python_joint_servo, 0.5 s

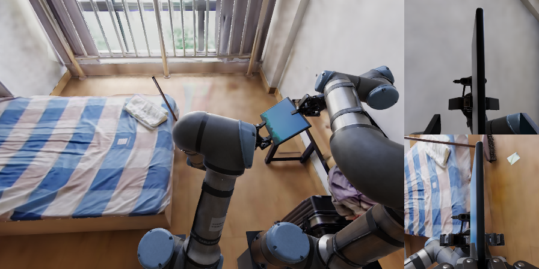R joints -114 -98 -92 -92 135 -19, 483 -368 168, 15 70 -70, -13 -68 -72, 9. L joints -112 -129 -122 -60 -57 35, 471 -278 90, 32 -71 63, 12 69 72, 88. Camera -117 76 769, 63 -4 -77, -5 -100 1
right.servo_j([-1.994, -1.717, -1.605, -1.612, 2.350, -0.333])
right.gripper.move(0.009)
left.servo_j([-1.947, -2.251, -2.133, -1.054, -0.995, 0.611])
left.gripper.move(0.088)

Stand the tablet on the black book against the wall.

right.gripper.move(0.000)
left.servo_j([-1.848, -2.365, -2.260, -0.760, -0.931, 0.519])
left.gripper.move(0.087)
